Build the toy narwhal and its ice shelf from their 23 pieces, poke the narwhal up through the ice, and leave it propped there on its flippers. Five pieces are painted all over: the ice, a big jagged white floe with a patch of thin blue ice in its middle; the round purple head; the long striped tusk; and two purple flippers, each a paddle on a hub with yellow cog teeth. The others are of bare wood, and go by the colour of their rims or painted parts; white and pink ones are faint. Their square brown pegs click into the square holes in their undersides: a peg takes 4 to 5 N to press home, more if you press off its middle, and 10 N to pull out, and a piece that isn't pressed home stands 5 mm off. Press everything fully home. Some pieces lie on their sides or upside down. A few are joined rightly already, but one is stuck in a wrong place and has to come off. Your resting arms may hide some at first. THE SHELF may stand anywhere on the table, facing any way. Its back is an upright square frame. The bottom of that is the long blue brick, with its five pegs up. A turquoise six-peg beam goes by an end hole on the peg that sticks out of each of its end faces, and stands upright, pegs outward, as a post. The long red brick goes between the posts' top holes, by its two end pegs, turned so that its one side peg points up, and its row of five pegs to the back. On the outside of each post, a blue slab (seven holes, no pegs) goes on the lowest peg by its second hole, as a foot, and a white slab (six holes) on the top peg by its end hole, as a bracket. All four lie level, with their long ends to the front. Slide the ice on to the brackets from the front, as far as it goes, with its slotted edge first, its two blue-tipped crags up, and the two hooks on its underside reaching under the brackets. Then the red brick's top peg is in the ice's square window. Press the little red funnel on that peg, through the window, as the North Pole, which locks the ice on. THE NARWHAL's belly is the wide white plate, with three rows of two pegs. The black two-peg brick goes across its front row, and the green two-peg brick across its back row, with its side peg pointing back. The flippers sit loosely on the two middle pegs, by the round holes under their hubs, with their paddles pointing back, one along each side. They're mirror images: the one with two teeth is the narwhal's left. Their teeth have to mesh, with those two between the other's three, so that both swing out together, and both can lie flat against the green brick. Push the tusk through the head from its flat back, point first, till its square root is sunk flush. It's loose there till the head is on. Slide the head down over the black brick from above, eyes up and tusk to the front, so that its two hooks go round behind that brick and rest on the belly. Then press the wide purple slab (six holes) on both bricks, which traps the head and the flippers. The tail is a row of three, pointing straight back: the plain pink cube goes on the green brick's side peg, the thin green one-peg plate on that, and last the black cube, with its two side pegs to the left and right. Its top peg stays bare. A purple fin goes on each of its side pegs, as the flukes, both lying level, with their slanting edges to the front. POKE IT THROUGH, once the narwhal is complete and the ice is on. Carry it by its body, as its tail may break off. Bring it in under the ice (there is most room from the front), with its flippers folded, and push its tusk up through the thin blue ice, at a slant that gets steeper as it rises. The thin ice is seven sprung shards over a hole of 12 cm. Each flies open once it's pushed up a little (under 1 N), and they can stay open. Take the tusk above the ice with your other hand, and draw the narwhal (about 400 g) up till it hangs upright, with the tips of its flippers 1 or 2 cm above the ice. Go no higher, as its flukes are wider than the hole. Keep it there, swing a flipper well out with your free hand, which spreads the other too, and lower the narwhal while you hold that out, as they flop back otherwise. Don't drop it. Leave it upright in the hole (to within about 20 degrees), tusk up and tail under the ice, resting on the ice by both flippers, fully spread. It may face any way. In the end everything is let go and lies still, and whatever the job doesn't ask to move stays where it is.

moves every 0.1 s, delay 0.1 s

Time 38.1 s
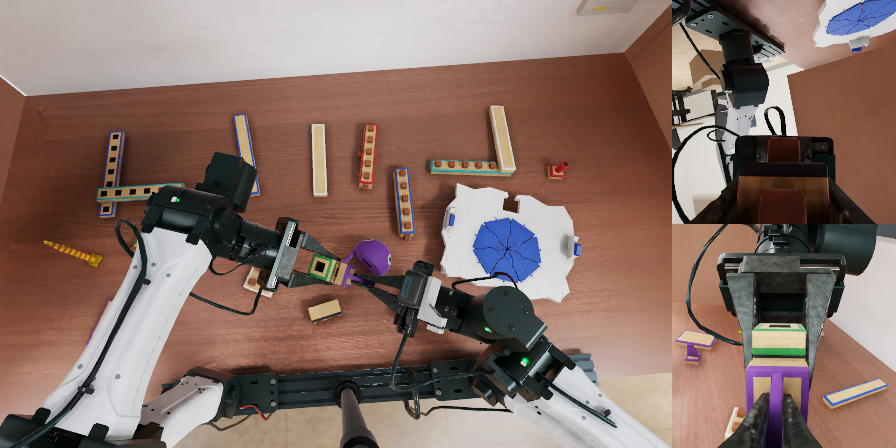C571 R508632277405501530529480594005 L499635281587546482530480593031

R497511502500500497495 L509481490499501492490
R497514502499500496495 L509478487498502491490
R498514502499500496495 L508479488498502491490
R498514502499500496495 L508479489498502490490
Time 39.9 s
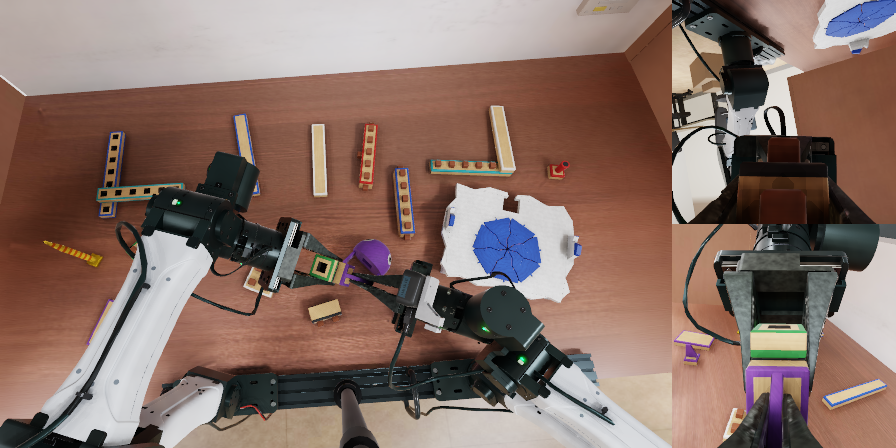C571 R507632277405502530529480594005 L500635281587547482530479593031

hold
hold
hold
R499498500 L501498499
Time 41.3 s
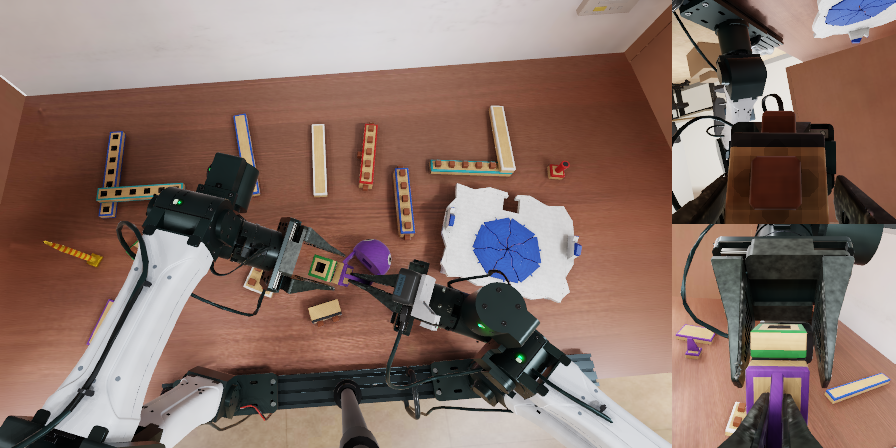C571 R507634277405504529528481594005 L500633281589542482529479593046

R501493499502500503495 L498504501501499505500
R501494499 L477501510503498507500
R501496499501500501495 L456497518504497509500
R501496499 L456513521512501511500
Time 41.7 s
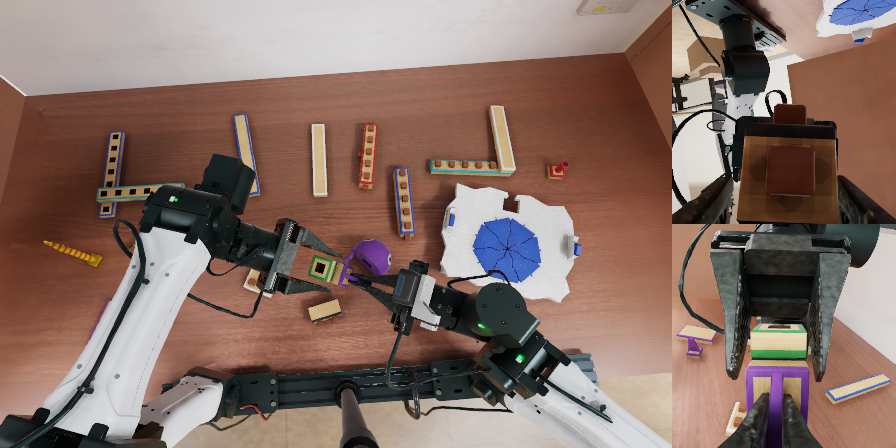C571 R507634277404504529528481594005 L495632282589542482525488596046

R501495499 L465534516520508514500
R501493499502500502495 L464548507523515521500
R501492499502500503495 L456556505523517526500
R501491499502500503495 L444563504525523531500
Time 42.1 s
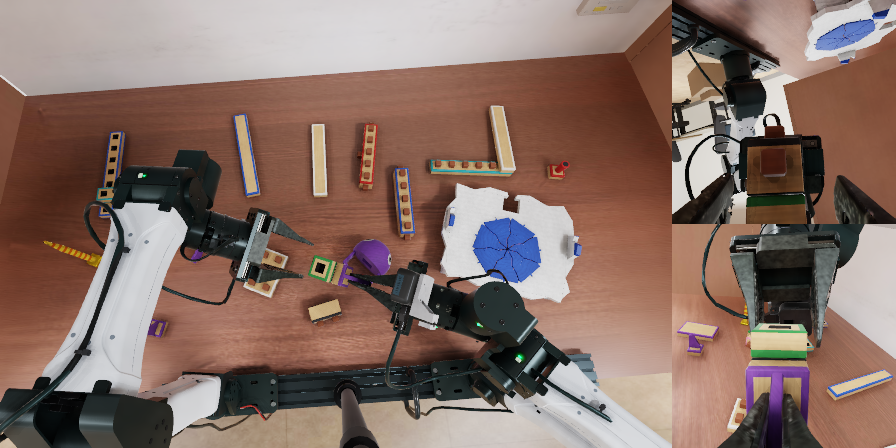C571 R507635277405506529528481594005 L485639287583553487533471590046

R501492499502500503495 L434567501525527534500
R501492499502500503495 L425566497523532536500
R501492499502500503495 L420563493520535536500
R501491499502500503495 L416557488515539535500
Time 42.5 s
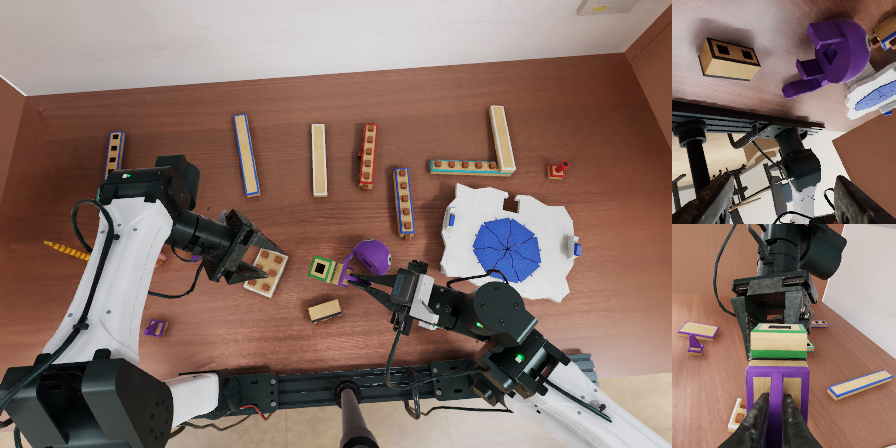C571 R507635277404506529528481594005 L468656288563576487559463571046

R501492499502500503495 L412553483510541535500
R501492499502501503495 L409546477505544533500
R502493499502501502495 L408541472500546532500
R502493500502501502495 L407534467494549530500
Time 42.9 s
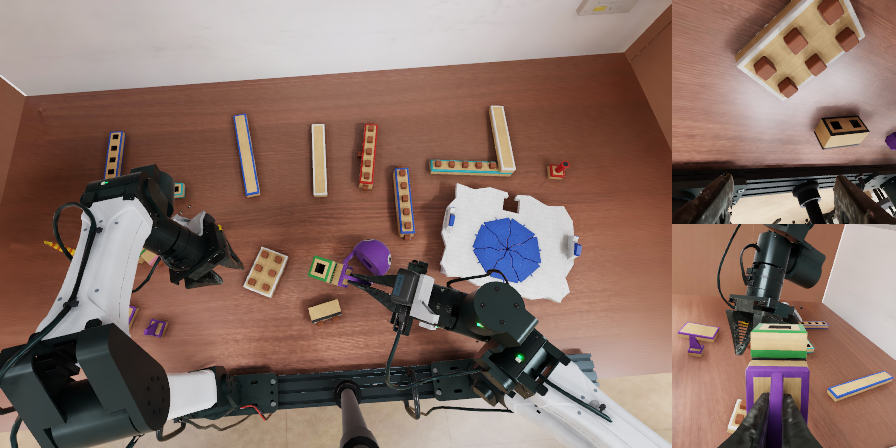C571 R507634277404505529527481594005 L447669284536591480587475542046

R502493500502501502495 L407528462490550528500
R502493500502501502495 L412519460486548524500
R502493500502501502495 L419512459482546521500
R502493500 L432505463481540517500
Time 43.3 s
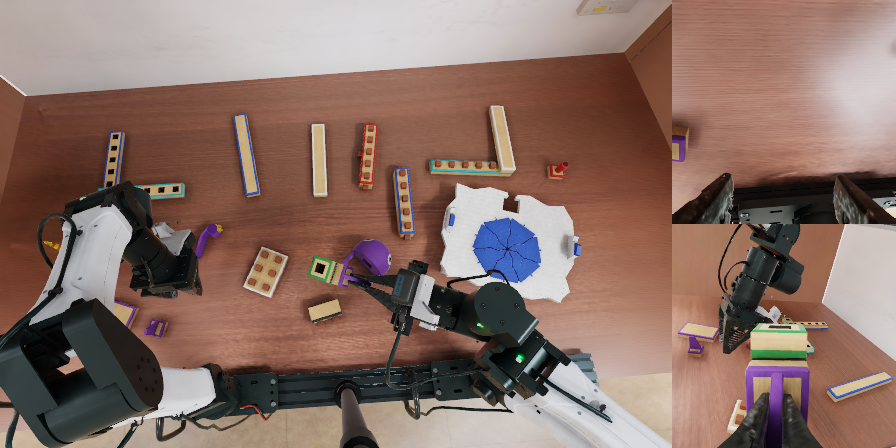C571 R507634277404505529527481594005 L426678275508594466600493504046

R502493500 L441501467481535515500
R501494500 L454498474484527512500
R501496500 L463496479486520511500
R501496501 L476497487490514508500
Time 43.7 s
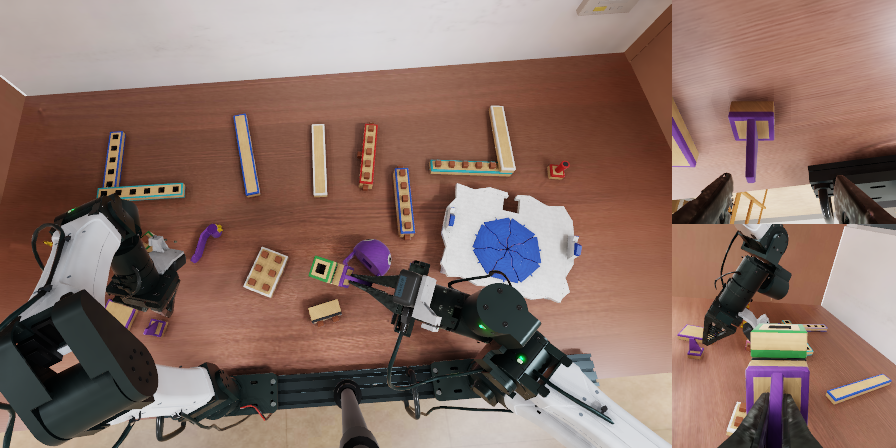C571 R507634277404504529528480594005 L416679268493590457598498479046

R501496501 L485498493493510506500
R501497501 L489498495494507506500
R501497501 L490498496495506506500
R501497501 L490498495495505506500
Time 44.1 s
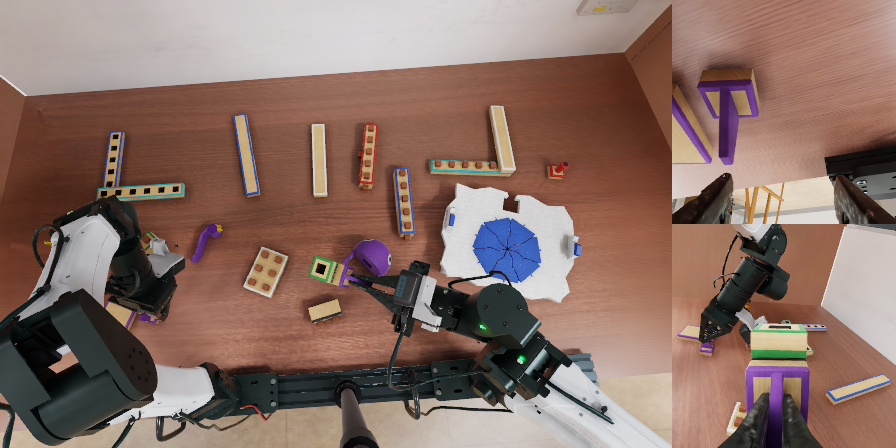C571 R507633277404504529528480594005 L415679267491589456597497474046

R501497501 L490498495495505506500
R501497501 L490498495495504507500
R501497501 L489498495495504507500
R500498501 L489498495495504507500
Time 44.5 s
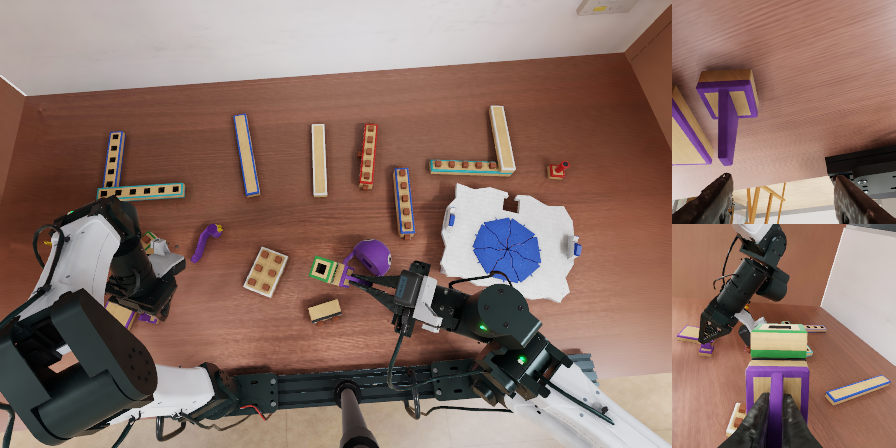C571 R507633277404503529528480594005 L415680267491589456596497473046

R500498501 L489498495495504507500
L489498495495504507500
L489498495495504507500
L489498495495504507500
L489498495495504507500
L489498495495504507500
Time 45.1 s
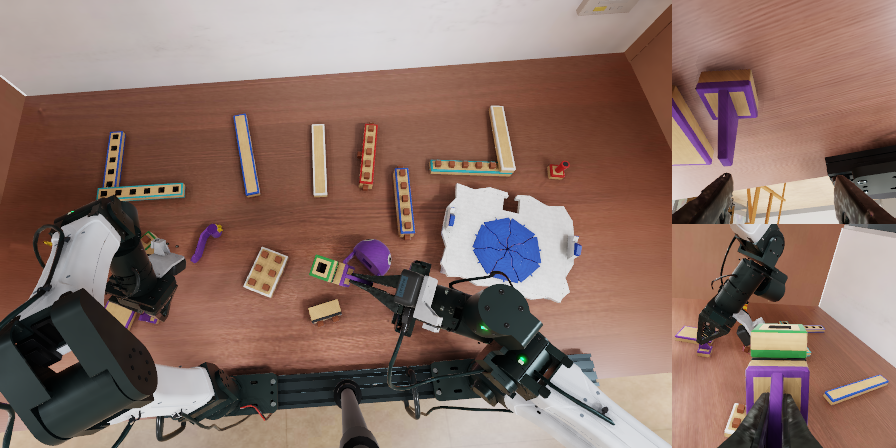C571 R507633277405503530529480594005 L415680267491589456596497473046

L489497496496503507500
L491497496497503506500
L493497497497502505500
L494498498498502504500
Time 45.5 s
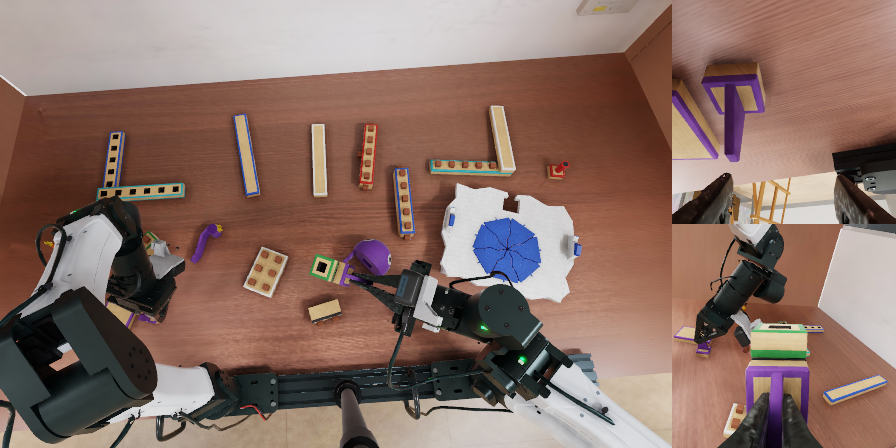C571 R507633277405503530529480594005 L414680267487588454596499471046

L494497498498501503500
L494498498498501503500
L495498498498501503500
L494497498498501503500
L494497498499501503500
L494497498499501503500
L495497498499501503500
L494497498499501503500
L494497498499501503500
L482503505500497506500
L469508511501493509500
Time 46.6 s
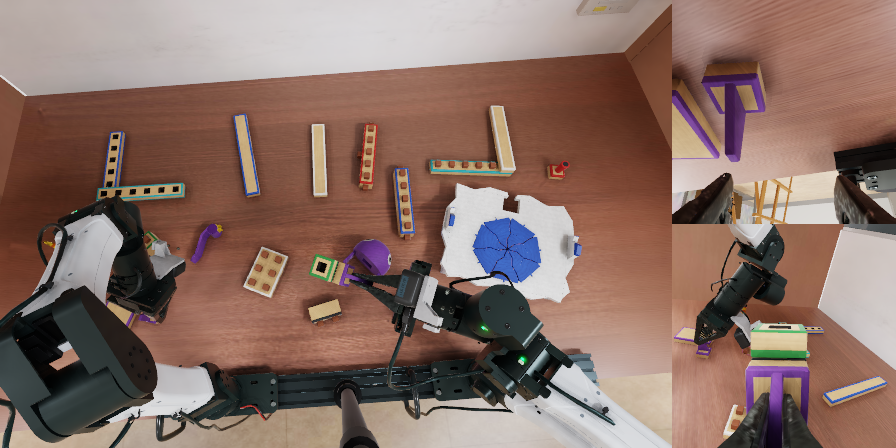C571 R507633277405503530529480594005 L413680267487588454596499471046

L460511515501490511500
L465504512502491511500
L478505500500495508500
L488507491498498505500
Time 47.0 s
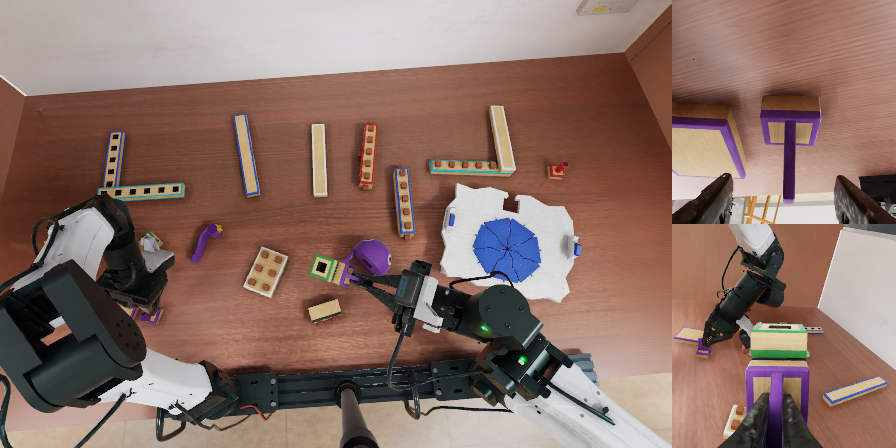C571 R507633277405503530529480594005 L406685270486588454597504478046

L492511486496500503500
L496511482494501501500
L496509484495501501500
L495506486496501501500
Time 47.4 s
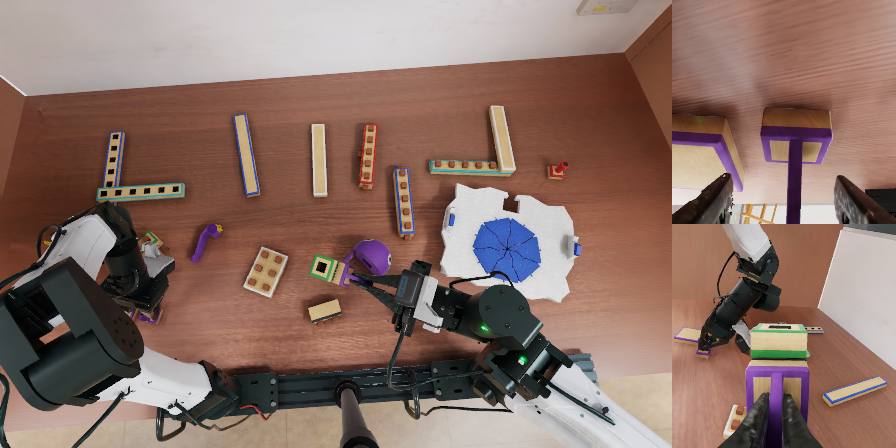C571 R507633277405503530529480594005 L406690267486587452597504478046

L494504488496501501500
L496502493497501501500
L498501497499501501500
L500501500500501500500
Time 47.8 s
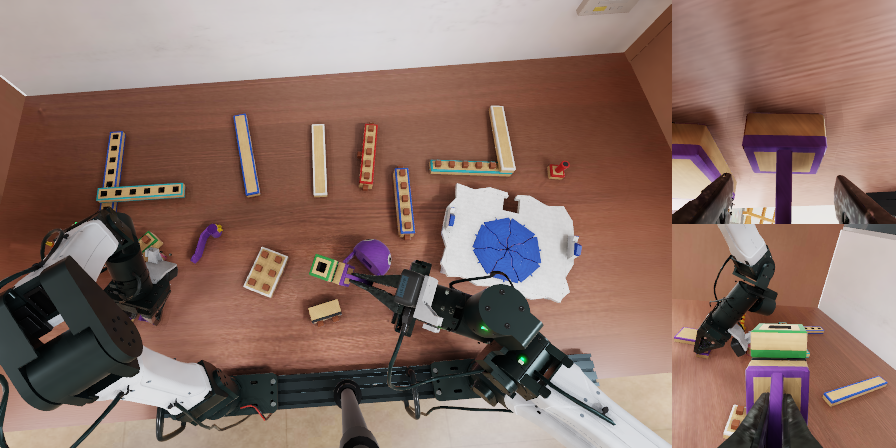C571 R507633277405503530529480594005 L406691266487586452597502477046

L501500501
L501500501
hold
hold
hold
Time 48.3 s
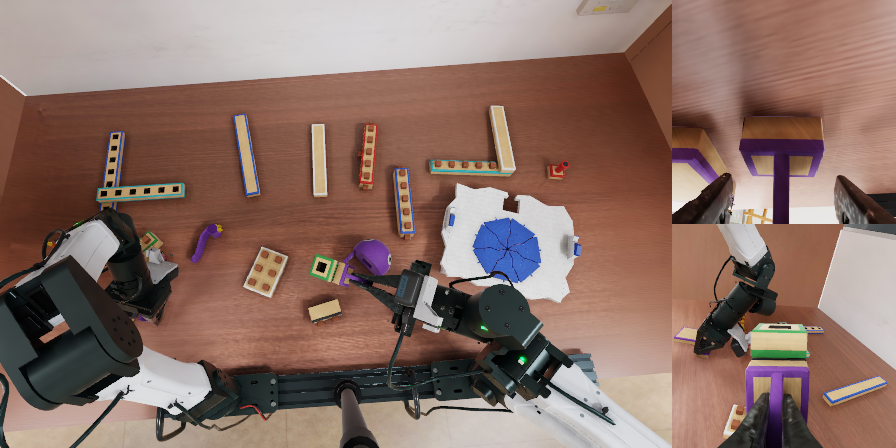C571 R507633277405503530529480594005 L406692266487586452597502476046

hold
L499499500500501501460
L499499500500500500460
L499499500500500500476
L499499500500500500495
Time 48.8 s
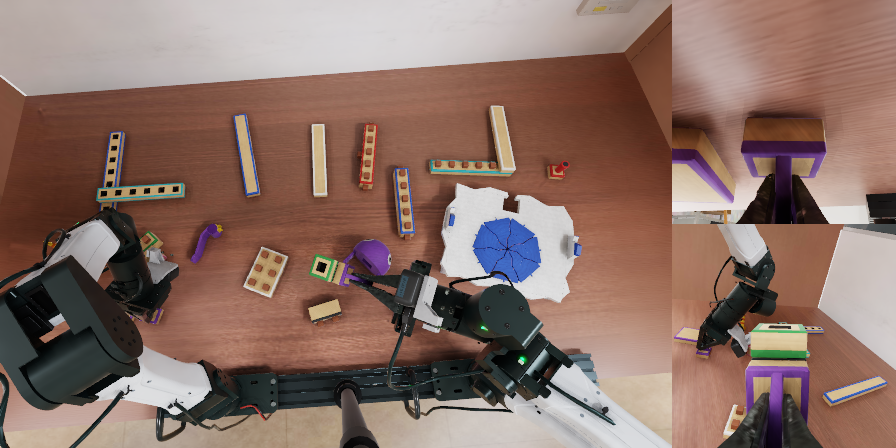C571 R507633277405503530529480594005 L406692266486586452597502476005

L499499500500500500495
L499499500500500500495
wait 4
R504496498506498501495 L496481507504502502495
R507491496512497501495 L494462515509503503495
R508493494515496500495 L503458518516511501495
R508499494516496498495 L512463519523518498495
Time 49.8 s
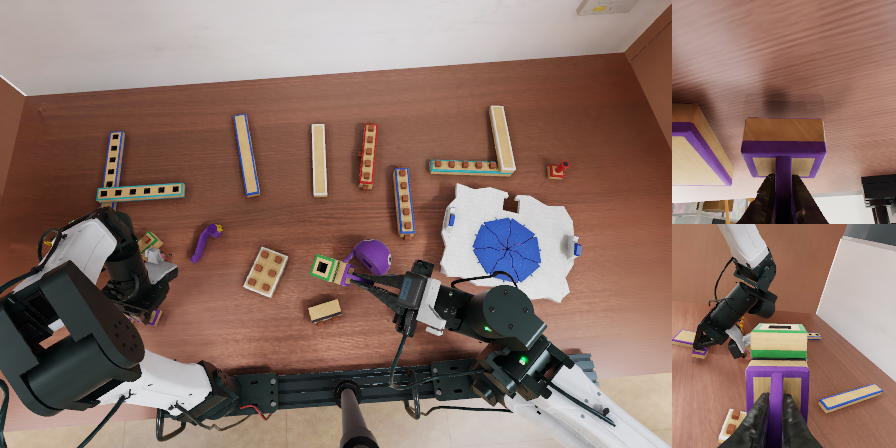C571 R508630276404499529528473592005 L406685267485588456596504473005

R507504493518496497495 L528465515525527491495
R507509494518496495495 L538467511524532487495
R508514494519496494495 L542465515527535486495
R508517494518496494495 L545466517528536486495
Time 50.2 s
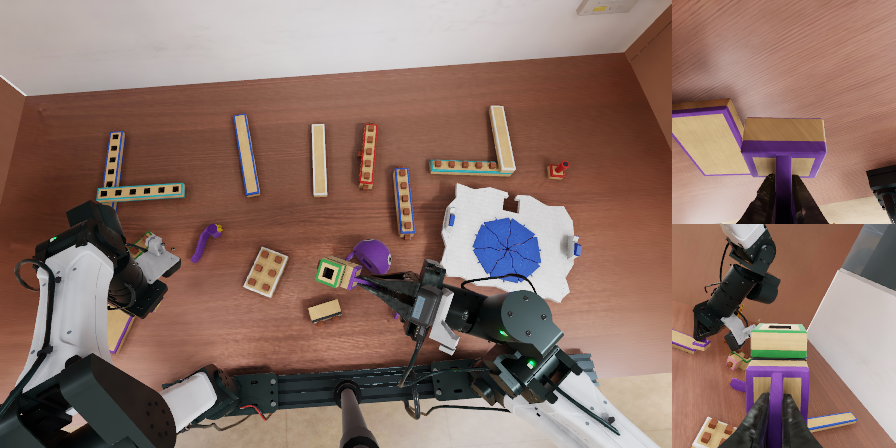C571 R510626275403493525525455586005 L415672270482597487586509450005

R508518493519495494495 L548468518529537486495
R507518493518495494495 L550469517530538485495
R507518493518495494495 L550470516530537485495
R507518492518495494495 L550469515531535486495
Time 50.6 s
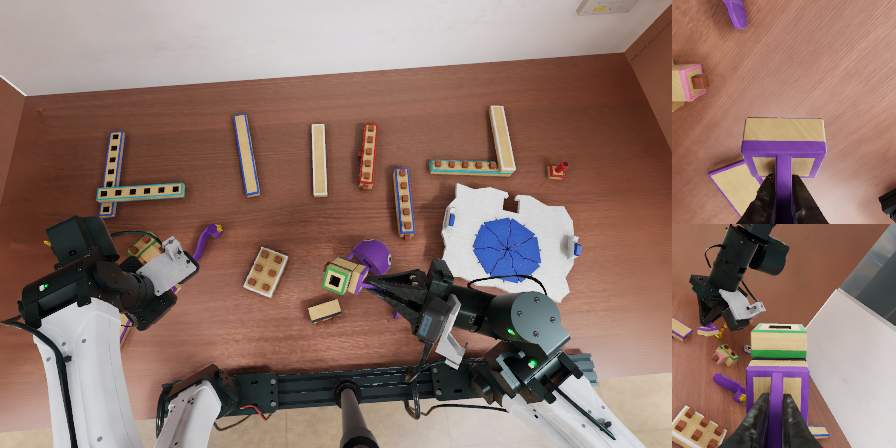C571 R512626274402491520521438576005 L428661274494597522564520426005

R508517492519495494495 L550468518532536487495
R508517492519495494495 L551465519534537488495
R507517492519495494495 L556465518534539487495
R507518492518495494495 L561465516534541487495
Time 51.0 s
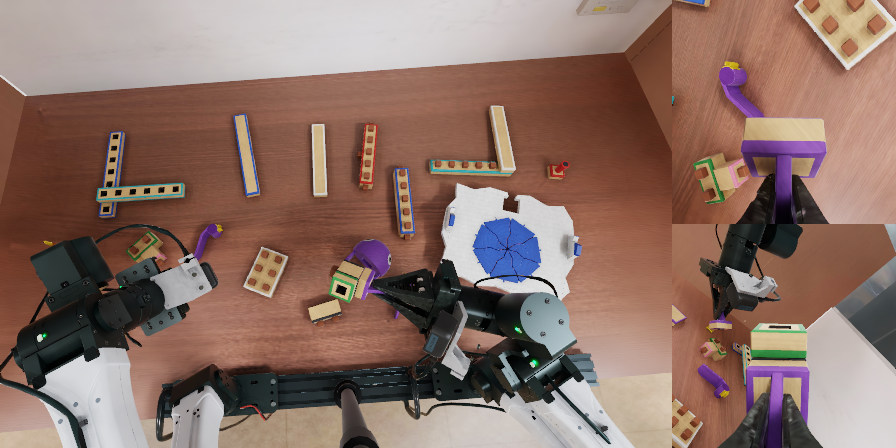C571 R515627272402491515517423562005 L441652278516585550539541417005

R507518492518495494495 L563464512534540486495
R507517492518495494495 L563463509535540486495
R507517492518495495495 L562463506535539485495
R508517492518495495495 L562462503534538485495
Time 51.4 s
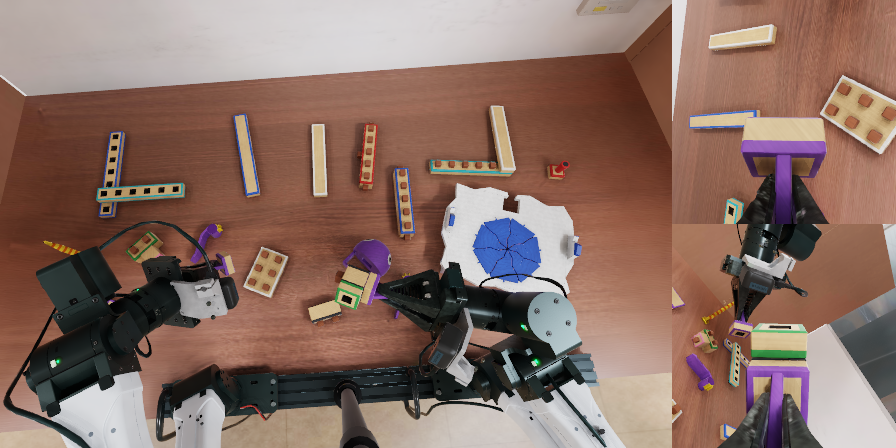C571 R517627271401491509512412545005 L456643283546562564513566426005

R508518492518495495495 L562464498531537483495
R508517492518495495495 L561465493529535482495
R507517492518495495495 L560469488527535482495
R507518492517495495495 L559472483524535482495
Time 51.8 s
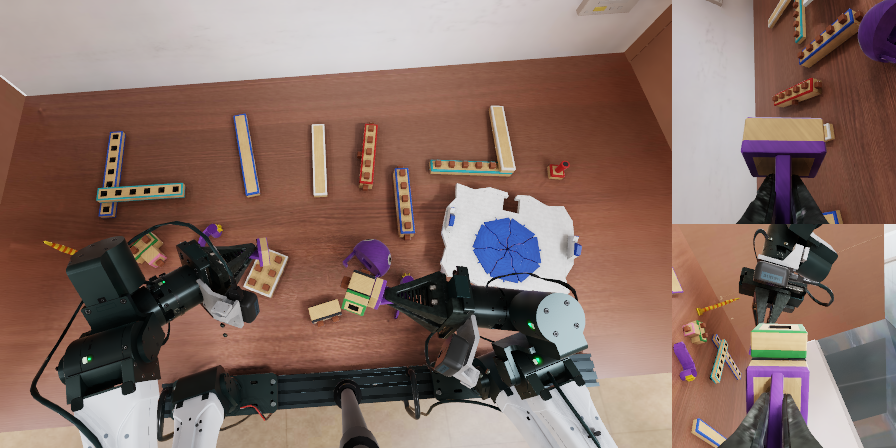C571 R519627269400493504508404527005 L473634286575532559496590457005

R503512493516494495495 L553482476518533484495
R498505493514493496495 L546492471513530486495
R494502500511497497495 L530503469509525489495
R492498507510501499495 L518511469505521491495
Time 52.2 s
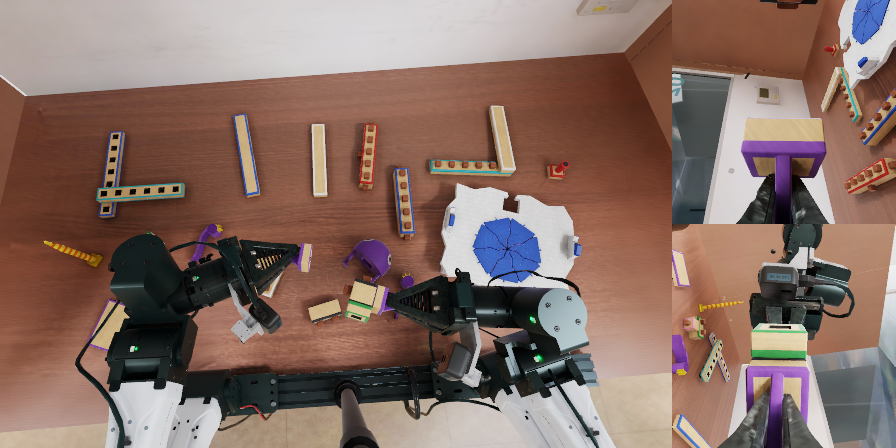C571 R519628268400496498504401512005 L488630283593509536496599487005

R492500508507502500495 L512510478501512494495
R494502509504503500495 L513505486498506496495
R497510507498503499495 L510503491496503498495
R499519505493503498495 L505505496495503499495
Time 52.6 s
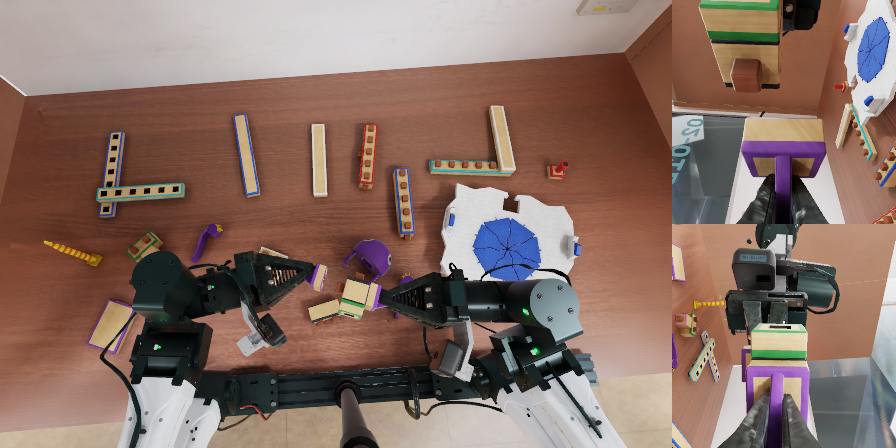C571 R517628269400496498504400507005 L492633278597503526499600491005

R499519504493502498495 L501504499496501500495
R500521503492502498495 L501504499497501500495
R500520503493502498495 L501501498
R500518503493502498495 L501500498
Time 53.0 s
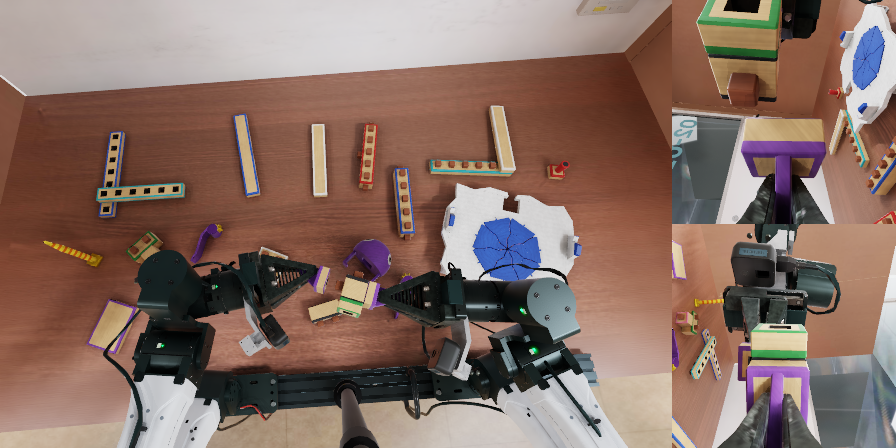C571 R517629270400496499504400508005 L492634278597504525499599488005

R500516502494501498495 L501500498
R500516502494501498495 L501500498
R500516502494501498495 L501500498
R500516502494501498495
R500516502494501498495
R500516502494501498495
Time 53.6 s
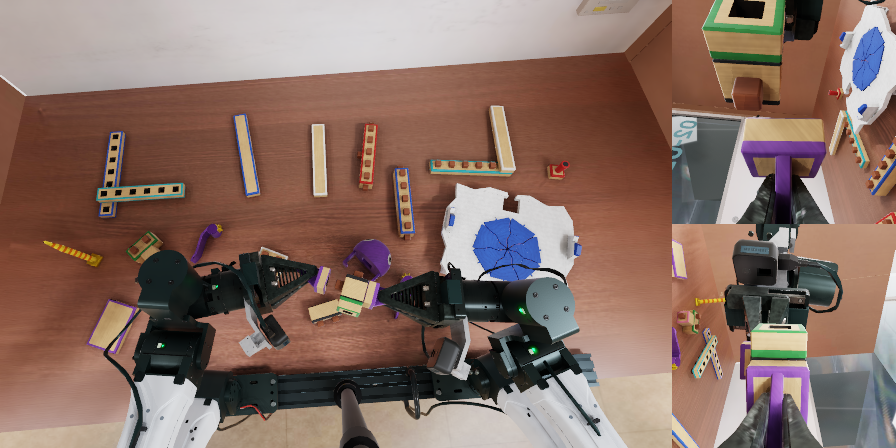C571 R517629270400496499504400509005 L492634278597504525499599488005

R500514502495501499495
R500509501496501499495
R500504500
hold
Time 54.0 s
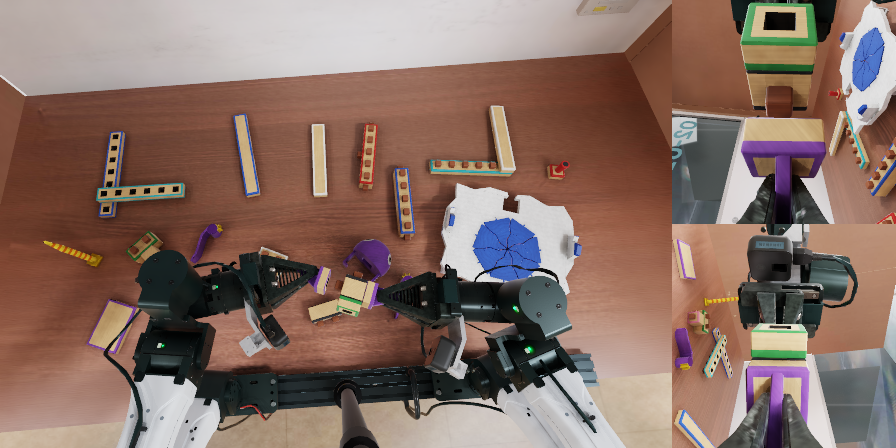C571 R516633270400498500502401513005 L492634278597504525499599488005

hold
hold
R500501500498500500495 L501501503496498500495
R499501501496500500495 L502502505493496499495
R499501501495500500495 L503503508491494499495
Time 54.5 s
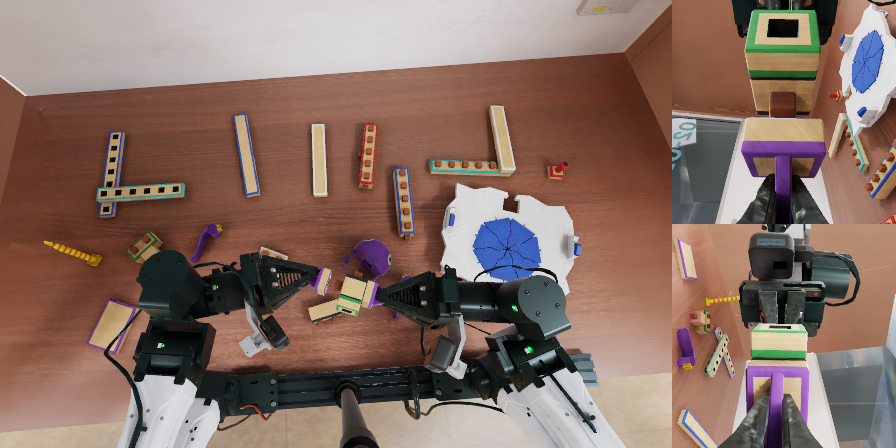C571 R516633270400498500502401514005 L493634277597504524499599486005

R499501501496500500495 L502502506495496500495
L501501504499498500495
L500500503
L499500502501499501495
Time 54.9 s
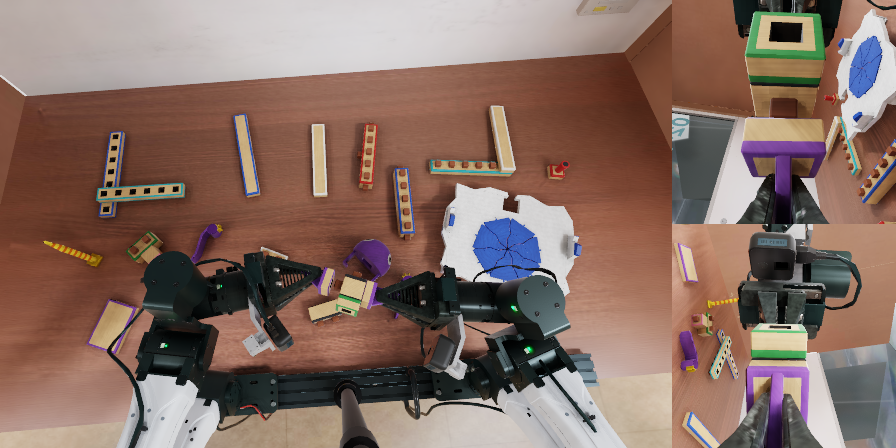C571 R516633270400498500502401517005 L494634277597504524500599483005

L499501502
L499500502
L499498503
L499498503
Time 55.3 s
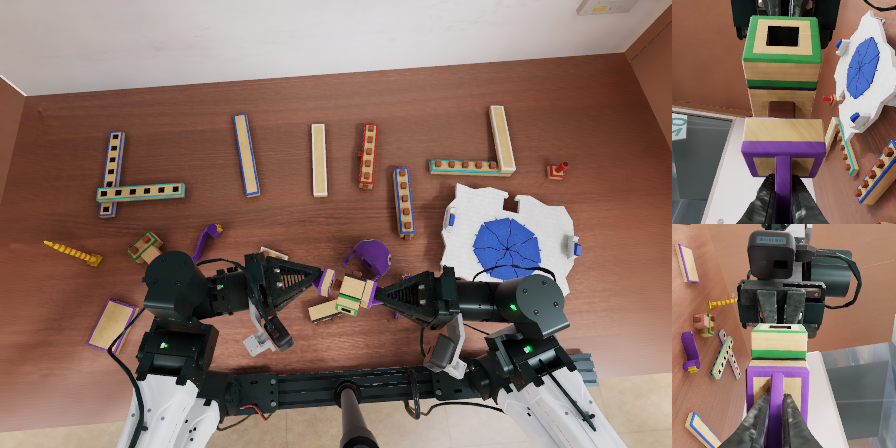C571 R516633271400498500502402518005 L494635277597505524500598481005

L499498503
L499498503
L499498503
L499498503
L499498503
L500498503
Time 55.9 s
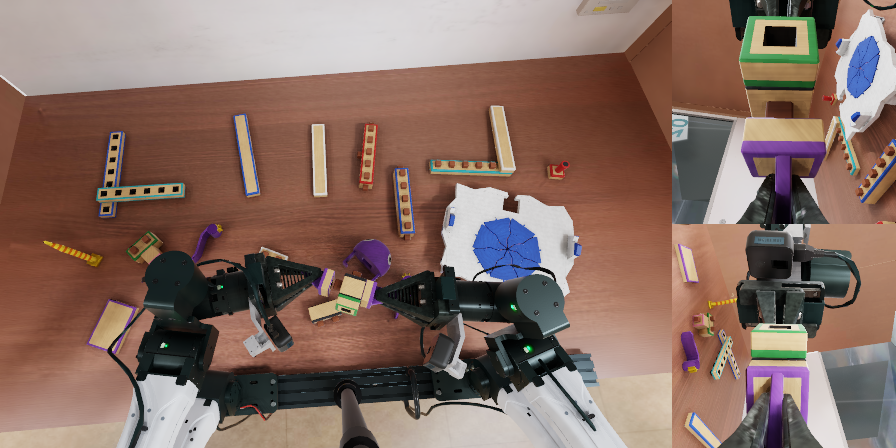C571 R516633271400498500502402518005 L494635277597505524499598483005

L500498502
L500497502
L499497502
R499501500502500500495 L497498504501498500495
R499502500504500500495 L495498506502497500495
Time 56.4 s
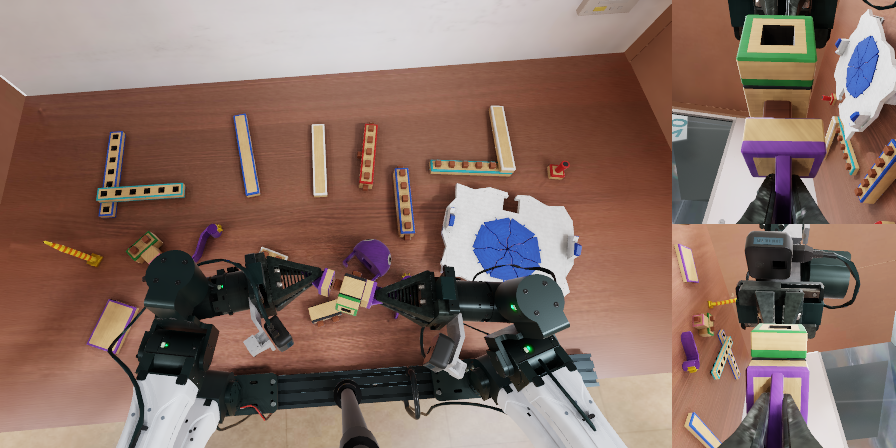C571 R516633270400498500502402518005 L494635277597505524499598482005

R499502501504500499495 L495499507502497500495
R500502501502501499495 L496499506501497500495
R500500500500500500495 L497499503
R500499500 L500498500501500500495
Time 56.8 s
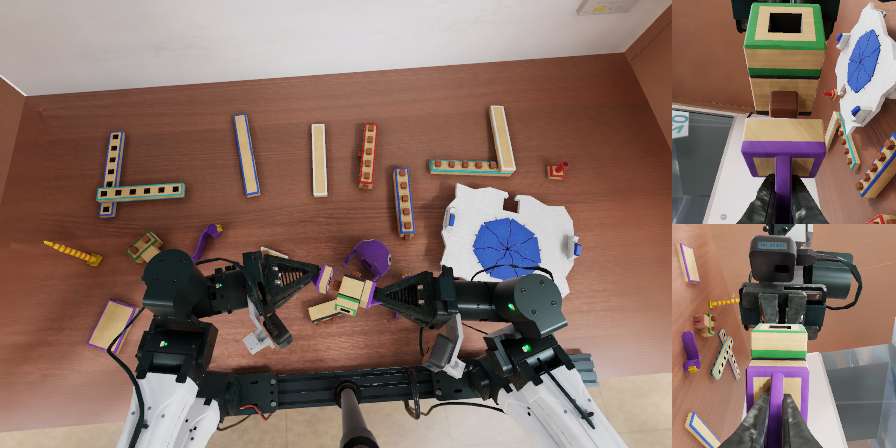C571 R516634271400498500502401517005 L493635278596505526499599483005

L502498499
L502498498501501500495
L502498499
L502498499
L502498499
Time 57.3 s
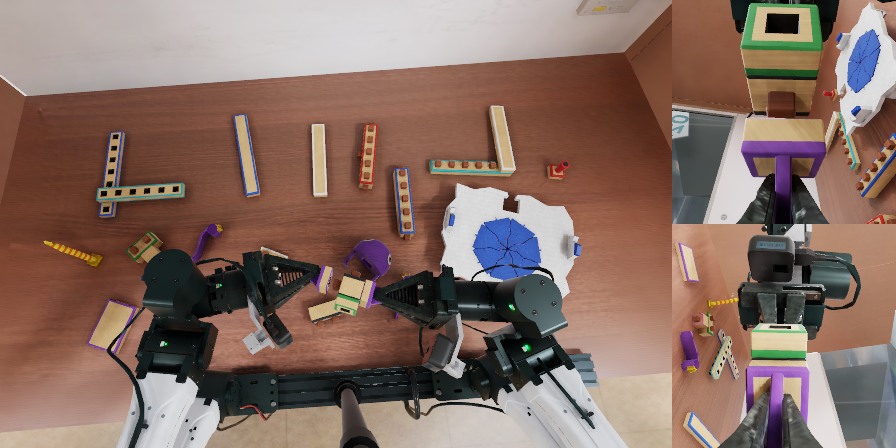C571 R516633271400498500502401517005 L493635278597505525499599483005

L501498499
hold
hold
hold
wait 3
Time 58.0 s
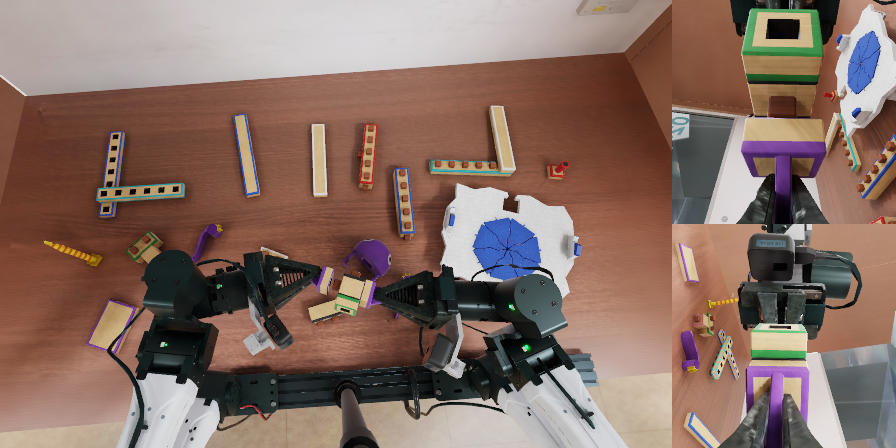C571 R516633271400498500502401517005 L493635278597505525499599484005

hold
hold
R500501500 L501500500
L502500499500501500495
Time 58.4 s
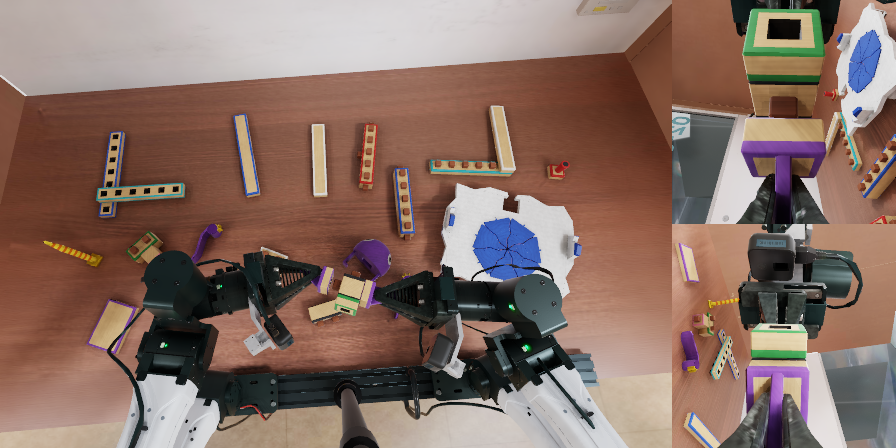C571 R516633271400498500502401517005 L493635278597505526499599484005

hold
hold
hold
hold
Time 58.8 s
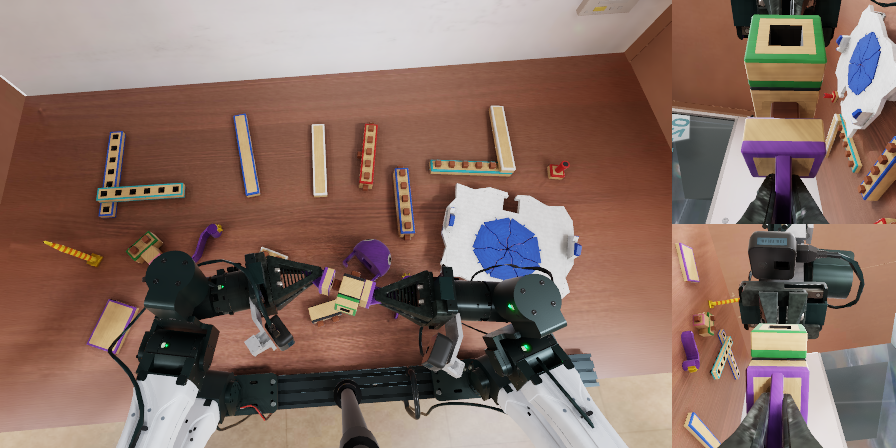C571 R516634271400498500502401517005 L494635278597505525499599484005

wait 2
L502500499
L504500497500502500495
L503500497
L502500498
R500501500 L502500498
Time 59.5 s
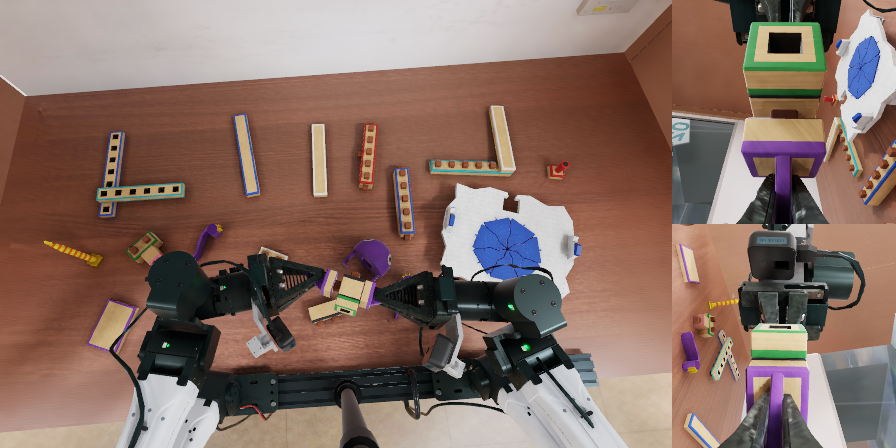C571 R516634270400498499502401517005 L495635277597505523499599484005

R499501499 L502500499500501500495
hold
hold
hold
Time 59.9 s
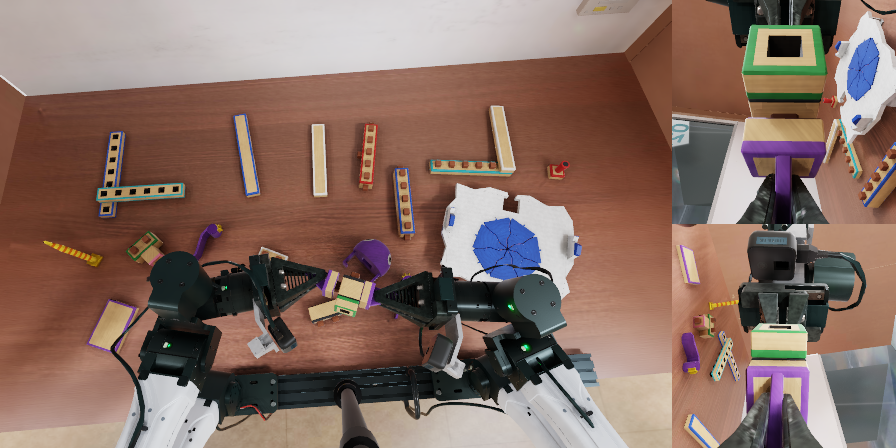C571 R516634270400498499502401517005 L495635277597505523498599484005

hold
R498499502 L502498495500500499495
R497498504501502500495 L505495491500499498495
R497498504 L504496491
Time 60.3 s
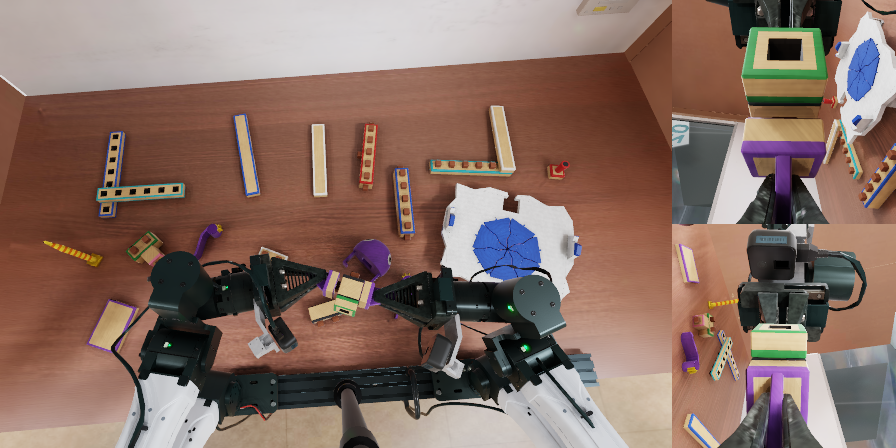C571 R515634270400497500503401516005 L496635277597505524499599484005

R497498505 L504497490499501498495
R498498506500502500495 L503496488499503498495
R498498506 L503496489499504499495
R498499506 L503497490499504499495
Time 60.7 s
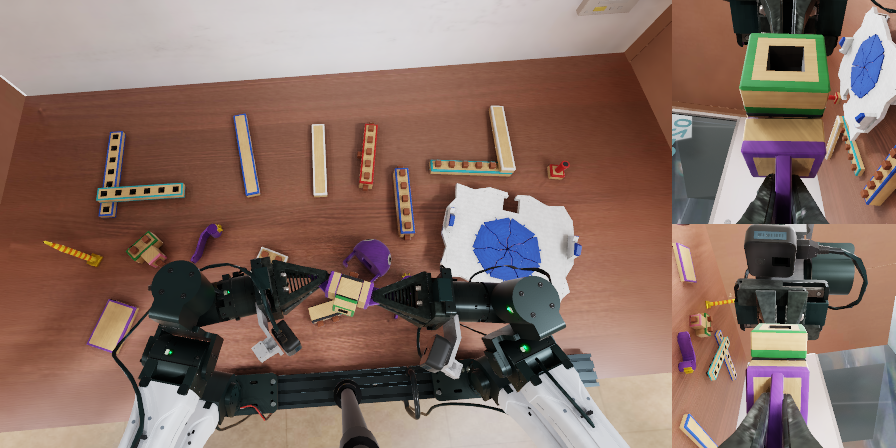C571 R515633270400497500503401515005 L496634276596504526500599485005

R499500506 L502499493499504499495
R499501505 L502499495500503499495
R499502504498501499495 L501501497500502500495
R499502503 L500502500499501500495
R499503501498500499495 L500504502499500500495
R499503501 L500503502
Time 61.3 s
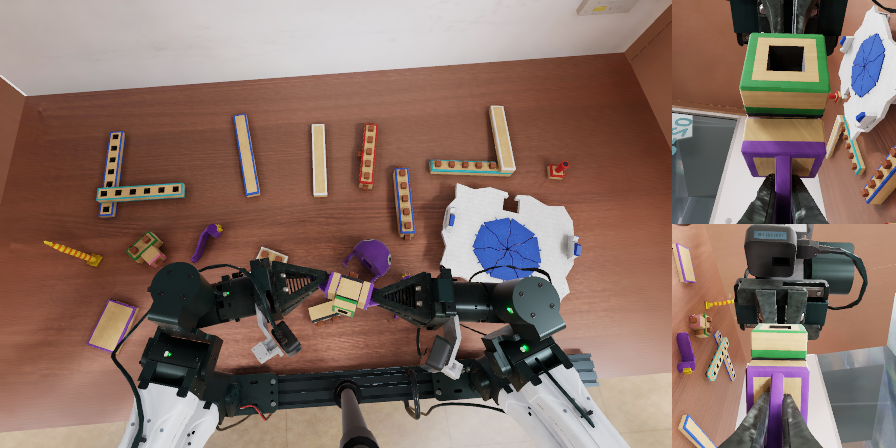C571 R515633270400497500503401516005 L496634276596504527500599485005

R499502501 L500503500
R499502500 L500503500
R499503500 L500503500
R499503500 L500503500
R499503500 L500503499
R499503500 L500503499
R499503500 L500503499
R499503500 L500503499
R499503500 L500503499
R500502499 L500502499
R500502499 L500502499
R500502499 L500502499
R500502499 L500502499
R500502500 L500502499500500500516
R500502499 L500502499500500500516
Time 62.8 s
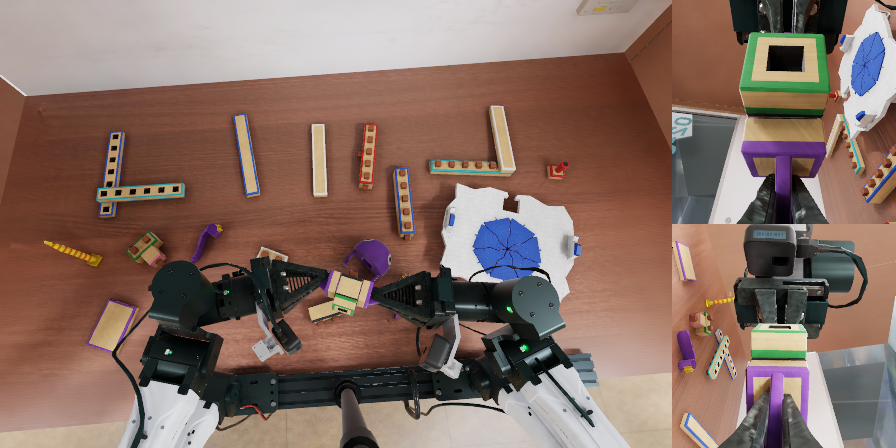C571 R515633270400497500503401516005 L496634276596504527500599485008

L499502500499500500512
L499503499
L500503499
R500498499 L500503499
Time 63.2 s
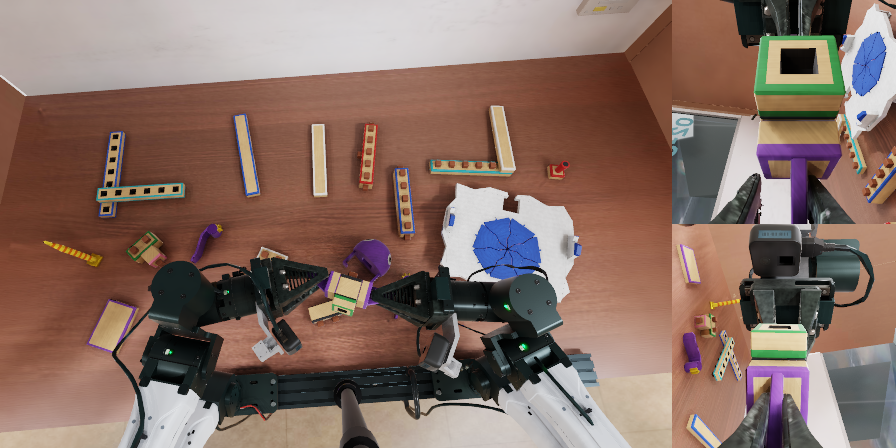C571 R515634271400498500502402518005 L496634276596504527500599485020

R500497500 L475494496500499501500
R501496500502501501495 L451485493502498501500
R501496500 L457486495504495501500
R501495501503501501495 L478489500513495501500
R501495501502501501495 L487503508501489501509
